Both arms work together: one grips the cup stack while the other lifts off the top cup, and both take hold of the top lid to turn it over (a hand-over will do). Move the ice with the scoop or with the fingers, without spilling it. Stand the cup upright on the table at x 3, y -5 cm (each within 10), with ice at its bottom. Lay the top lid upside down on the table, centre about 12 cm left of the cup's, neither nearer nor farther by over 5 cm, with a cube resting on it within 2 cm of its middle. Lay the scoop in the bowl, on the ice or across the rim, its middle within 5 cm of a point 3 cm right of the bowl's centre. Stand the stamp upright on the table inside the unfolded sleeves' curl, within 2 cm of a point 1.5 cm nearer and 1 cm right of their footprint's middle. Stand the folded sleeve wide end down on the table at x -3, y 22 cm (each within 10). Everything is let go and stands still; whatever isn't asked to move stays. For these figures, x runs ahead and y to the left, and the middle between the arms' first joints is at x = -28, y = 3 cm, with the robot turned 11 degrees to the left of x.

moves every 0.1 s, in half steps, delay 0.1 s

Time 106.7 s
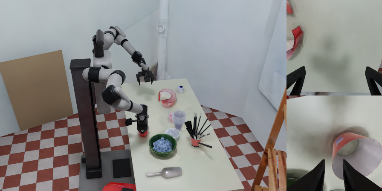C535 R499809590499598520502480598026e461697536 L504782698502600502401502484090e442695742

R502514500
R506512501
R508512501
R506508499500500500495
R504502499500500500495
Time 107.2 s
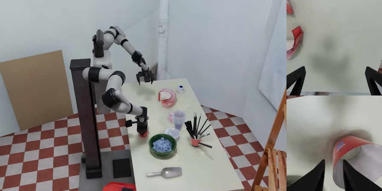C535 R499812591499598520503480598025e461701535 L504782698502600502401502484090e442695742

R505498497498500500492
R504498501498500500492
R504498501500498498492
R504498501500498498494
R504498501500500500495
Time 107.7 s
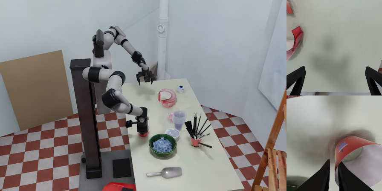C535 R499813590499598519503481598010e461702535 L504782698502600502401502484090e442695742

R504498503500500500495
R504498501
R504498501
R504498501
R504498501
R504486501500498498506
R504476501
R502470500
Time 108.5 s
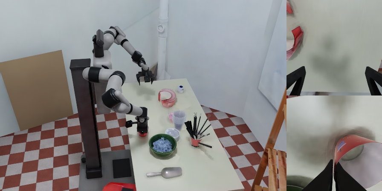C535 R500812590500598519502481598003e461701535 L504782698502600502401502484090e442695742

R502468502
R500480502e491486505
R498492502e490498502
R514494504
R517492505
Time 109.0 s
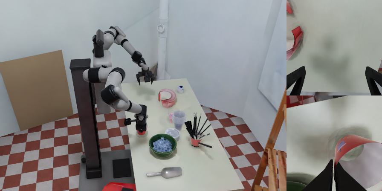C535 R498808590498598519503481598003e460696536 L504782698502600502401502484090e442695742

R504498501
hold
hold
R499496504504502503500 L499500494494500499490
R501494508507504505500 L500498490490500498490
R500488516515506510500 L499498480480500497495
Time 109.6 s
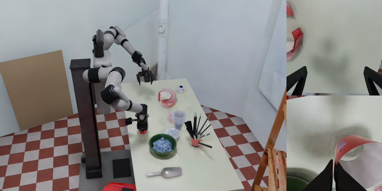C535 R499807590499598520503480598003e460696536 L504782697502600499401502485082e442694742

R500482526523508512500 L496496471474500496500
R505484521517508507500 L493498481480500499500e484476498
R503486521517508509500 L493500481480500499500e486472496
R502482527521508511500 L505492481477498494500
R504484525521508509500 L513486482477498492500
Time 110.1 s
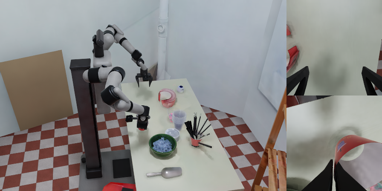C535 R498804595491593535513466593003e461698536 L502782689503598478401500486079e438692743

R504482525521508509500 L502494484476498496500
R502480527523510512500 L495500479474498498500
R502482525521508511500 L497500481476498496500
R502482525521508511500 L499498482476498496500e492488497
R504482529523510512500 L499496480474498498500e495490495
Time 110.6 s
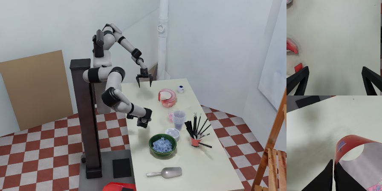C535 R498800601486584552524452584003e461700536 L503779682507590457401501486079e434690744

R502484527523508510500 L503494480478498497500
R500484526523508512500 L510488477477498492500
R500482526522510514500 L502494476474498496500
R502482527521510511500 L499500482476498498500
R500482524523510512500 L501498482476498496500
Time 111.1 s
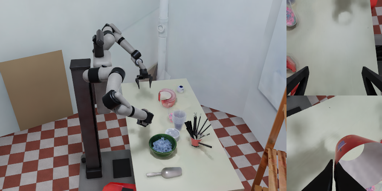C535 R498796608482571568536440572003e462705536 L503777675509578438401501486079e433690743

R500482526524510512500 L501496478474498496500
R500484524521508511500 L499498480476498498500
R502482527521508511500 L501496480476498498500
R502480527524510512500 L502494476472498496500
R500482524523510512500 L502496476474498496500
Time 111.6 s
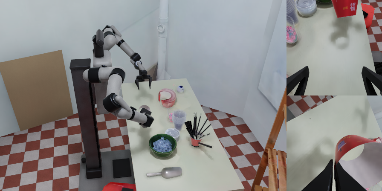C535 R497792614482555581547433557003e462710536 L502776669511562422401501486079e433694744

R500484524521508511500 L500498474474498498500
R500480526523510512500 L502496472472498496500
R500482524523510512500 L502496476476498496500
R498484524522508514500 L500496476474498498500
R498482526524510514500 L502494472472500498500
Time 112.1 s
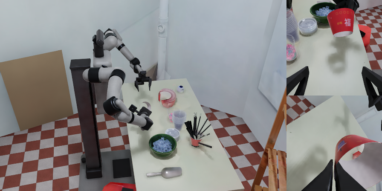C535 R498788619484538591558429540003e462715537 L502774663513543411401501486079e435701745

R498482526523510512500e503520507 L502498474474500498500
R496484524521508511500 L500496474476500498500
R501484520519506511500 L499494478476500496500
R507480521519508509500 L499496478478500497500
R502488516515506508500 L497500481484500500500
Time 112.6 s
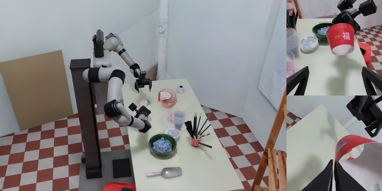C535 R497785625488520597567430523003e462721538 L503772657515522404401502485079e438710745

R500488514515506508500 L498498484484500500500
R500488514515506508500 L500496488484500500500
R498488514513506508500 L500498488486500500500
R498490514513506508500 L498498488488500500500
R498492512511506508500 L500498490488500498500
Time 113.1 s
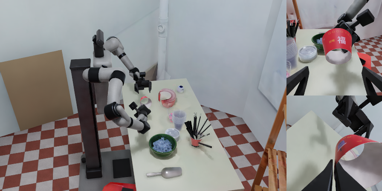C535 R497782628491509599572432512003e462725539 L502772653515510402401501485079e439716744

R498492512511504506500 L500498490490500498500
R498494510509504505500 L501500494494500501500
R499492508509504505500 L501498496494500499500
R499492508509504505500 L500498498
R498492510509504507500e488520500 L501500496496500499500
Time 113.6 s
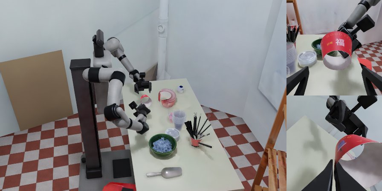C535 R497780631494501600575434505003e461728539 L502771652515504401401501485079e440720743

R498494510509504507500e486522500 L501500496
R495494509509502505500 L501500496496500501500
R496490512510502503500 L501500496494500501500
R501490508506502503500
R501492506506502503500
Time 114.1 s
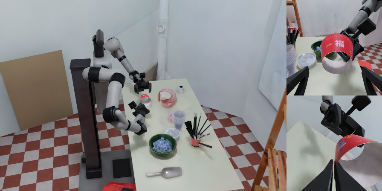C535 R496780633498494600578438498003e459732540 L502771651515501401401500485079e440721743

R501490508508502503500
R500490510510504503500
R501492506508502503500
R500496502
R502496502
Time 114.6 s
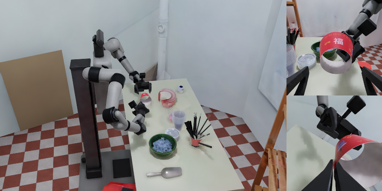C535 R497778634499490599579440494003e459734540 L502771650515500401401500485079e440722743

hold
hold
hold
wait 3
L502502490
L503504480
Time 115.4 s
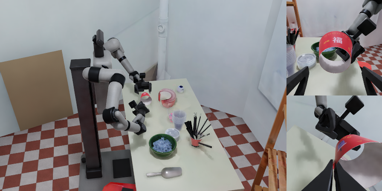C535 R497778634500489599580440493003e459734540 L502771650515500401401500485079e440722742

L505506470
L505508468
L503506470
L500506484
L500504486
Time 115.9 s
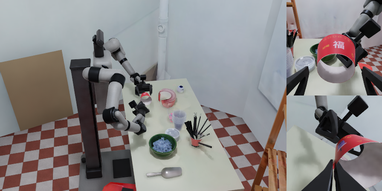C535 R497778634500489599580440493003e459734541 L504771644515499401401500485079e442726741

L500506486
L500504484
L500504484
L498504484
L498504490
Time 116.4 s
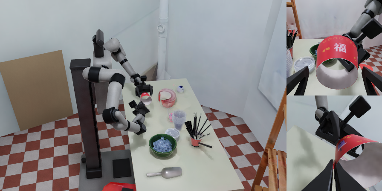C535 R497778634500489599580440493003e459734541 L504771641515499401401500485079e443727740

L498504490
L498504488
L496504489502500500495
L495504495502500500495
L496504497502500500495
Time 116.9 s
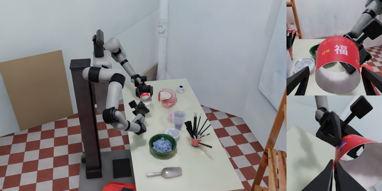C535 R497778634500489599580440493003e459734541 L505772640515499401401501485076e444728740

L498504498502500500495
L496504497502500500495
L498502498502500500495
L498502498502500500495
L498504498502500500495
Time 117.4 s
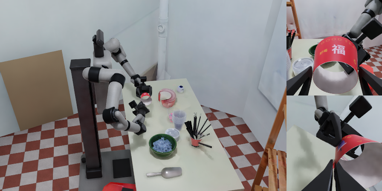C535 R497778634500489599580440493003e459734541 L504772639514499401401500486069e444728739

L498504500502500500495
L498502498502500500495
L498502498502500500508
L498504498
L498504498
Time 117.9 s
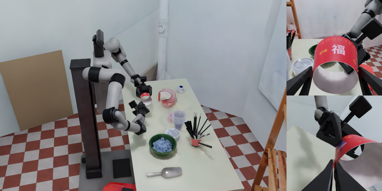C535 R497778634500489599580440493003e459734541 L504772639514499401401500486068e444728739

hold
hold
hold
hold
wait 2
R500498500500500500522
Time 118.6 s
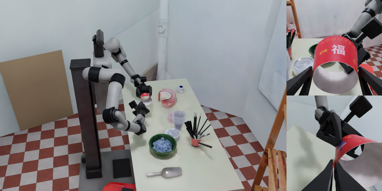C535 R497778634500489599580440493003e459734541 L504772639515500401401500485068e444728739

R500498500500500500522
R500498500500500500513
hold
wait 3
R500500498 L497498510
R501500496 L497498520
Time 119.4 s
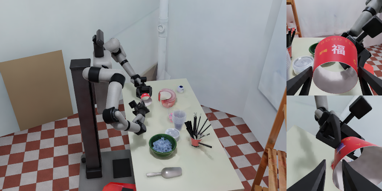C535 R497778634500489599580440493023e459734540 L504773639515501401401500485068e444728740

R501500494 L496504528502500500500
R501502492498500500500 L497504532506502501500
R504504488 L497504532508502499500
R503502490 L498502524
R508504489493498495540 L499506522512504498500
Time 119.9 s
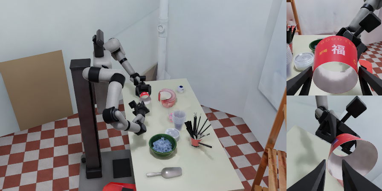C535 R497778634499489599580440494023e459733540 L503774645514504401401501486068e442725741

R515510482487496492540 L498512524518506499500
R517510480483496489540e501488494 L500516528523506497500
R519514479481494489533e501486492 L497514522523506497500
R515516480479494489521 L495516517525508498500
R517516480477494488508 L497516518525508498500
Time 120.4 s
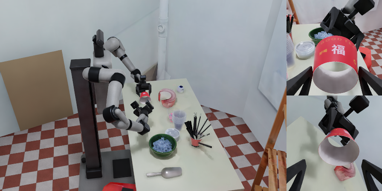C535 R500779630495500600575433504085e460730539 L503778651511519403401504489068e441719743

R515512482485496492500 L498508512516504498500
R519510483485494490500 L496510512516504498500
R519516479479494489500 L496516516520506499500
R524514477476494486500 L499516520525506498500
R519510483483496489500 L500508514516504498500
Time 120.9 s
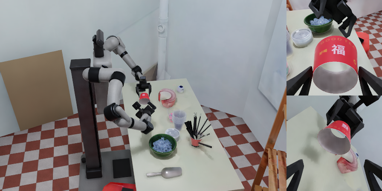C535 R504781626490515598569429517089e462726538 L502782654508536407400506494068e441713743

R517510482485494490500 L498508512516506498500
R517514480479494489500 L495516517523506497500
R526516476476494486500 L497516520525506498500
R521510483483496489500 L500508514516504498500
R519510485485496490500 L500508514516506498500
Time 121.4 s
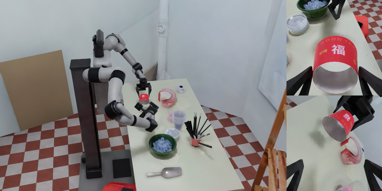C535 R508783622487530594560427531089e464722538 L502785658505551414400509499068e441709744

R519516479479494489500 L496514516522506499500
R524516473476494486500 L497516520525506498500
R523508479483496489500 L498508512514506498500
R519510481485496490500 L500508514516506498500
R521514479481494489500 L497514518522506499500
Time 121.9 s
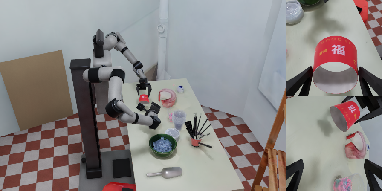C535 R512786619486544589552427545089e465719538 L501789662502564423401510505068e442706744

R526514476478494486500 L497514518525506498500
R523510481483498489500 L498508510516504498500
R519510483485496490500 L498508510516506498500
R519514479480494487500 L498512516520506499500
R526510478478494484500 L500512516523508497500
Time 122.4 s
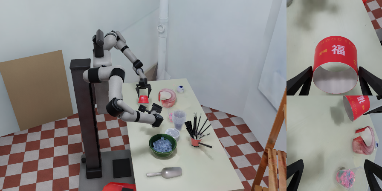C535 R516789614486558580542430558089e466718538 L501793667501577436401509510068e442704743

R519504485485496490500 L501506508514506498500
R517506484487492490500 L499508508516506498500
R521512479484488487500 L498514516524506500500
R525510480484486487500 L498514514525508498500
R523510481484482485500 L502512514525508498500
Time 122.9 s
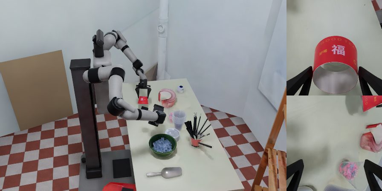C535 R520791610487570570530436570089e467717539 L500797671499587451402508516068e444702742

R521510481486478486500 L497516518527508498500
R521506483490482488500 L500512514523506497500
R521508483490482488500 L500512514525508498500
R521510481488478486500 L501514518527508498500
R521508483488482486500 L500510512523506497500
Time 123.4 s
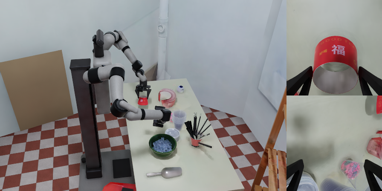C535 R524793605483579559509442581089e471722541 L499802676498596472403505523068e447702741

R521508485488482486500 L502510512523506497500
R521510481488478486500 L500514516527508498500
R521508483490482488500 L502512514523508497500
R521508485490480488500 L502514510518506499500
R521510483488476488500 L506518513516504498500
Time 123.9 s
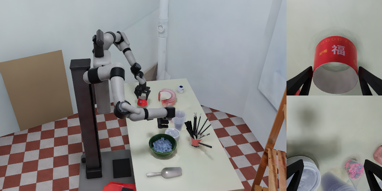C535 R529796600483587546486452586089e474727545 L498805679499600491405502530068e452704738

R520506489494482489500 L502518512514502500500
R517506493494482489500e510518516 L501516508508500499500
R515512484490478488500e510506512 L503518505
R507508491491480493500 L503518505
R515502492492480489500 L502514502
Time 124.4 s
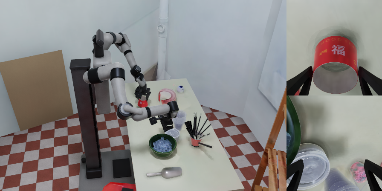C535 R534798595486593533466464587089e477732549 L499809682499600500405500532068e455706737

R518508487490476486500 L502512500
R511508492493480491500 L502510500
R514504488491480491500e517442497 L502506500
R524502475486478486500e524414500 L502504500
R524498473488482486500 L504502503
